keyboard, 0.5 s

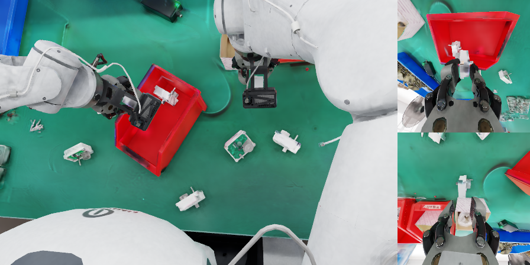R -31 737 306, 1 100 -9, -100 1 4, 39. L -315 659 233, 16 98 11, -53 18 -83, 22. Camera 850, -22 95 22, 97 23 0

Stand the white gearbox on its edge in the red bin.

R> d2 f32 s1 L> d1 f59 w13 k7 j6 x22
